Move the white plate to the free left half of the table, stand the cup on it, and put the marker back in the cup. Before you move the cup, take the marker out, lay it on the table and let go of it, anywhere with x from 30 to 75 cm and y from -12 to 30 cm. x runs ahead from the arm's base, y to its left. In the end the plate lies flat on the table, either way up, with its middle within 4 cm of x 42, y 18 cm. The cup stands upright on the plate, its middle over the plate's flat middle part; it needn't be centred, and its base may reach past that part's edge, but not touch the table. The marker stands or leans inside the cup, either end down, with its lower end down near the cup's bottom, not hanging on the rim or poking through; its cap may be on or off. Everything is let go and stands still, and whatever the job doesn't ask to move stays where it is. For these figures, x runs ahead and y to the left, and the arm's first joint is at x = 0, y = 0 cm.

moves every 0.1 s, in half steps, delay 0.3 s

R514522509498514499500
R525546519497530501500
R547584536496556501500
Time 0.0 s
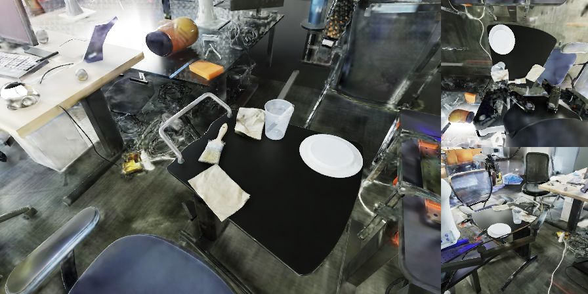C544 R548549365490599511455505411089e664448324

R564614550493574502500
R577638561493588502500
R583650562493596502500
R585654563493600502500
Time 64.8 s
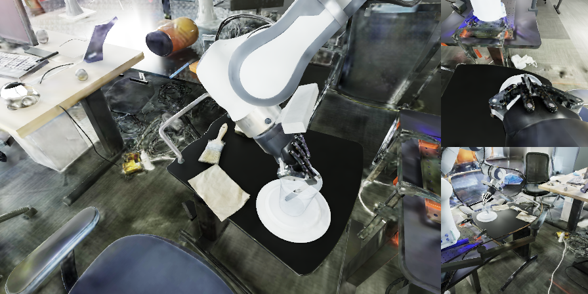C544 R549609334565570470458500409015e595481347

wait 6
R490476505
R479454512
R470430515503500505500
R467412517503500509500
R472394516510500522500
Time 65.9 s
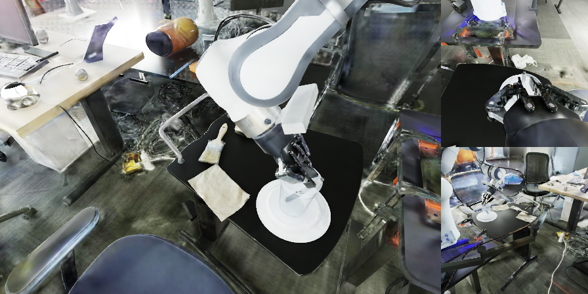C544 R549609334564571471459501409028e595481347

R479380514514500530500
R488386511515500530500
R498400506515502530500
R510438501510502520500
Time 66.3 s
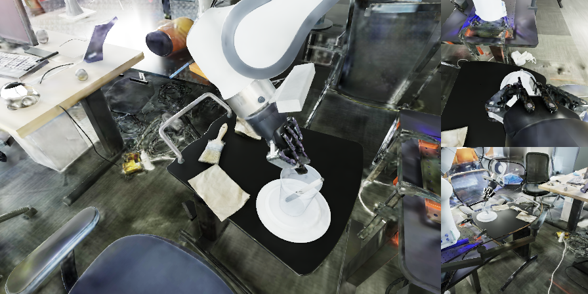C544 R542598337559576473459500409028e599476346

R516474497506500513500
R516500495503500505500
R512514495
R510516495
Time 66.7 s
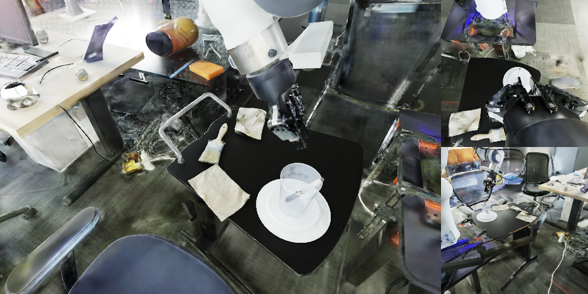C544 R539582339549585478459500409028e609465342

R506512496
R503508497
R501508496
R501508496
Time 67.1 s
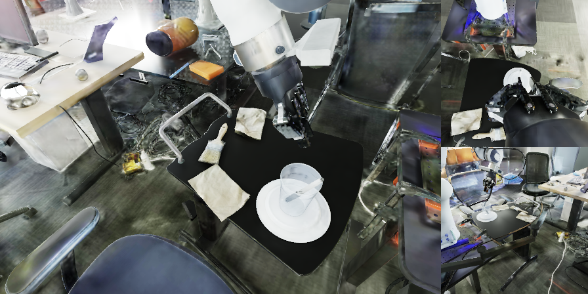C544 R540582338548585479459500409028e611463341

R501508496
R503506497
R503506497
R503506497
R501504496
R501504496
R501504496
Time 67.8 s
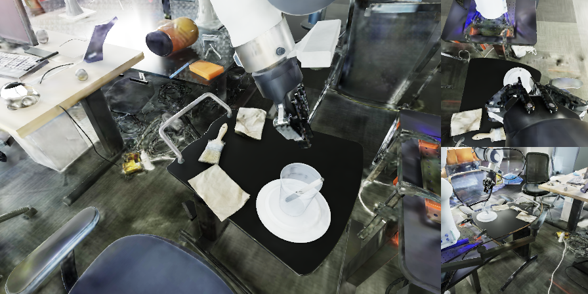C544 R541582338548585479459500409028e611463341

R501504496
R501504496
R503502497
hold
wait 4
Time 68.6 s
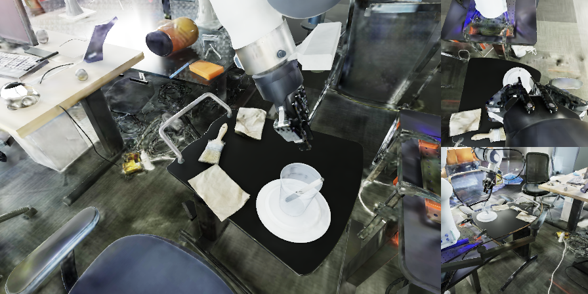C544 R541583338547585479459500409028e611463341

hold
hold
hold
hold
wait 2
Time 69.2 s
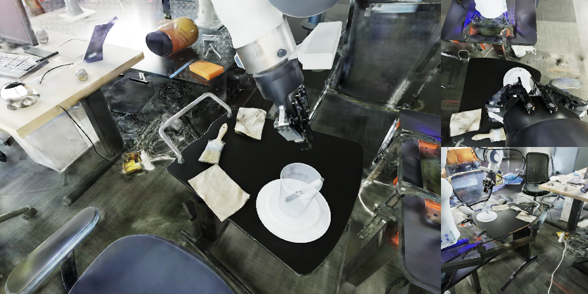C544 R541583338547585479458500409028e612463342

hold
hold
hold
hold
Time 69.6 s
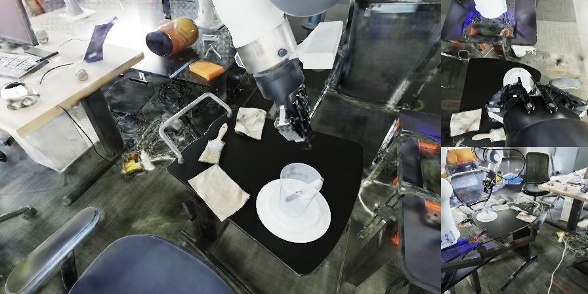C544 R541583338547586479458500409028e612463342

hold
hold
hold
hold
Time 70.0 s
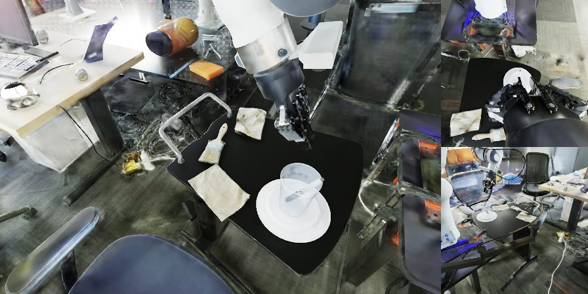C544 R541583338547586479458500409028e612463342

hold
hold
hold
hold
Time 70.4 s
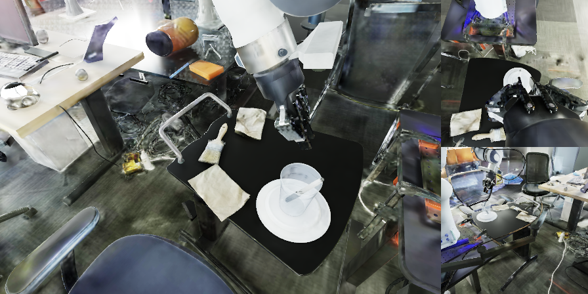C544 R541583338547586479458500409028e612463342

done
